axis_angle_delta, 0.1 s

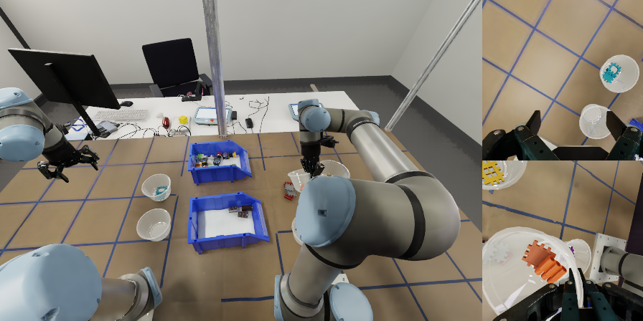R 419 -389 245, -51 -13 -85, -83 -21 52, 7. L 425 472 348, 4 2 -100, 52 -85 0, 90. Camera -48 -67 901, 67 -4 -74, -6 -100 0

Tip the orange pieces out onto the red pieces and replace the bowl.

right position: 0.8 0.2 -2.1; rotation: -0.26 0.97 0.00 11.0; gripper: 0.7
left position: 0.0 0.0 0.0
